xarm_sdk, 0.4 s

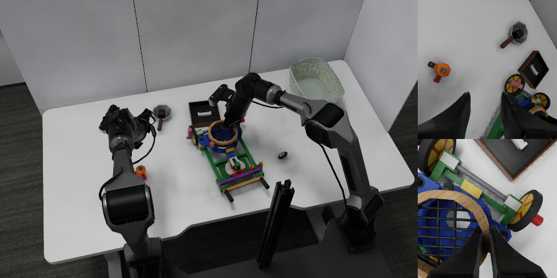R 403 -25 110, 17 17 -97, 70 -71 0, 8. L 334 263 211, 43 -19 -88, 61 -65 44, 31. Camera -433 230 1231, 57 -12 -81, -21 -98 0
right.set_servo_cartesian([402.9, -24.6, 109.9, 179.9, -13.8, 44.5])
right.set_gripper_position(69)
left.set_servo_cartesian([334.5, 263.1, 211.2, 153.3, -9.4, 47.9])
left.set_gripper_position(263)

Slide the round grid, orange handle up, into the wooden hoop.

right.set_servo_cartesian([401.1, -23.6, 110.0, 180.4, -13.5, 44.5])
right.set_gripper_position(0)
left.set_servo_cartesian([333.4, 269.4, 209.4, 153.7, -10.2, 47.8])
left.set_gripper_position(273)
